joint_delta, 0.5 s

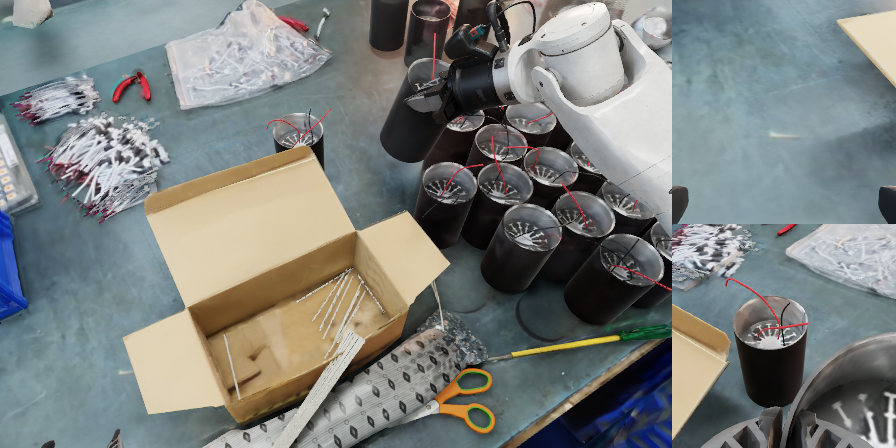R joints -27 -31 46 -78 47 49 39, 599 -288 315, 64 47 -61, 59 -81 -1, 7. L joints 117 -81 -124 -133 7 50 -50, 349 311 135, 77 -19 -61, -24 -97 0, 82. Camera 113 46 828, 52 -22 -83, -38 -92 0

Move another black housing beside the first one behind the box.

R580252317780651468232493
